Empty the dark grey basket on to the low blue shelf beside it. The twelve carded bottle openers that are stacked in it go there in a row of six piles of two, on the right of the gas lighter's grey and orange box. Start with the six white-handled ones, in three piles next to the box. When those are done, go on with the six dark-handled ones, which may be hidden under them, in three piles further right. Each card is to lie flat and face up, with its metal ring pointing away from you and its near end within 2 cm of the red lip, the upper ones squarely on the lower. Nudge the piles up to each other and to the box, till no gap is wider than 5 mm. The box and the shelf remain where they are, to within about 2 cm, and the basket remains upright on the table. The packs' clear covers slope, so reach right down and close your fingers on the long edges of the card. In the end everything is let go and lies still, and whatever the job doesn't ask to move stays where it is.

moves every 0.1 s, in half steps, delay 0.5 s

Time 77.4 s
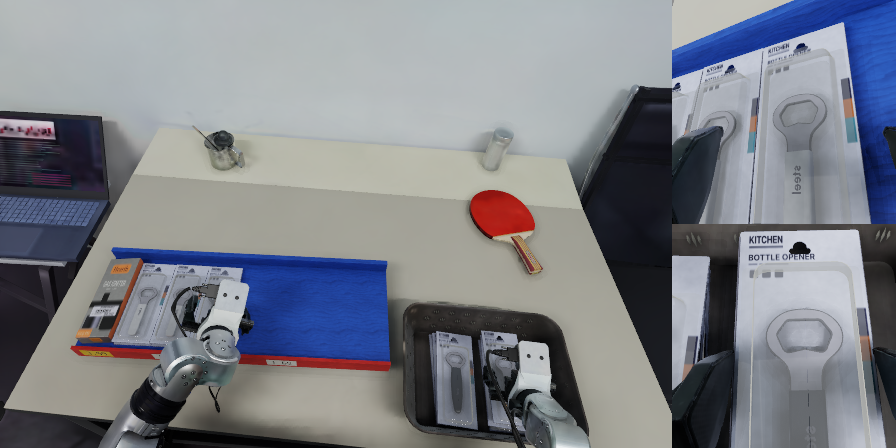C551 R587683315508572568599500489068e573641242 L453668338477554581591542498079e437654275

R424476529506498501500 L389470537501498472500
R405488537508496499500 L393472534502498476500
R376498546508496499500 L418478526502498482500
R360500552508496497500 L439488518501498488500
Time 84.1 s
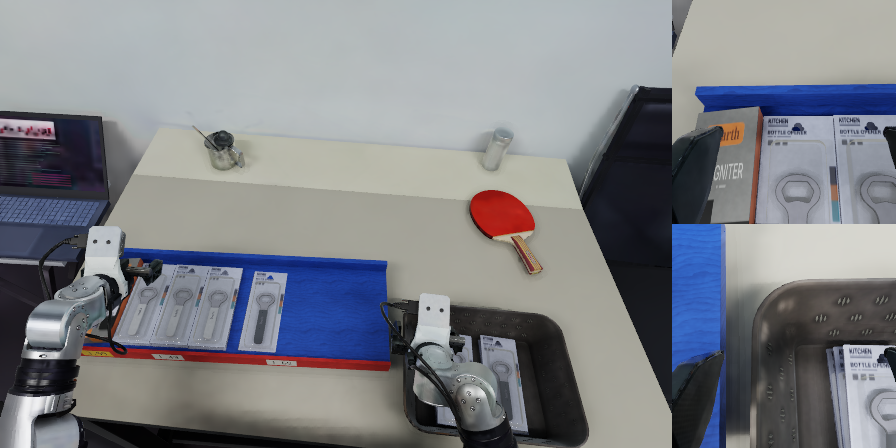C551 R549667326511568572599497488079e563651261 L419653349497559581600508498079e422633271

R524534496
R510518501
R508508499
R508500499
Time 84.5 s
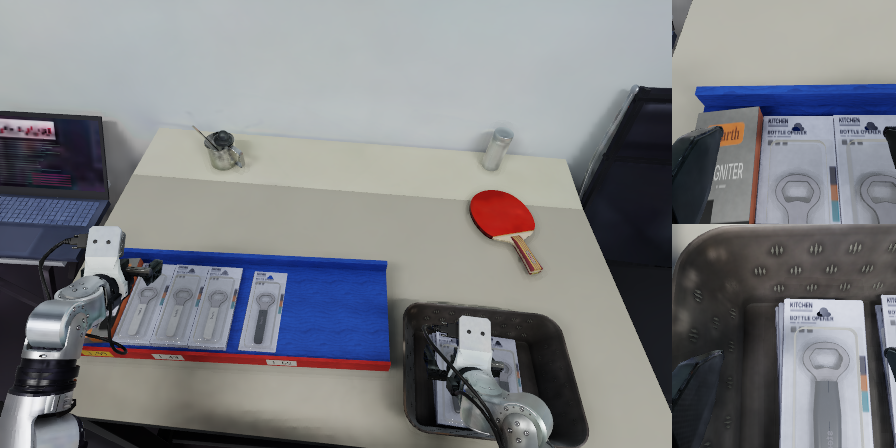C551 R560670317507572569599501489079e568649250 L419653349497559581600508498079e422633271

R506500497
R506500497
R506500495
R508498495
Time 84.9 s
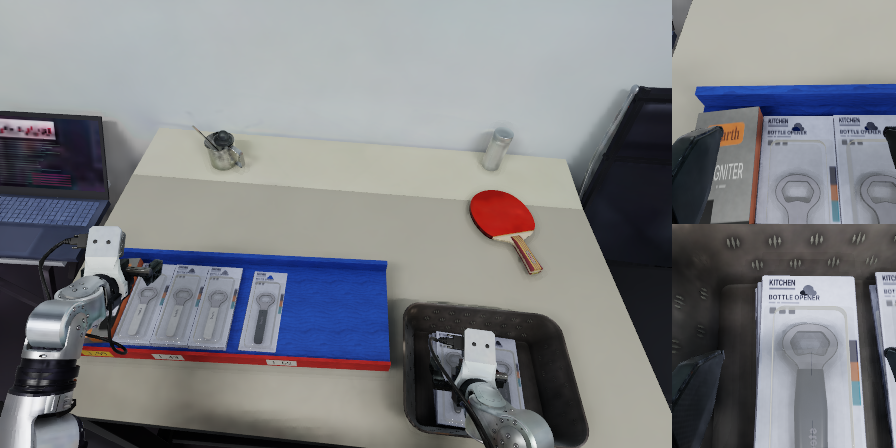C551 R563676316508572569599501488079e568651245 L419653349497559581600508498079e422633271

R506496497
R504496500
hold
hold
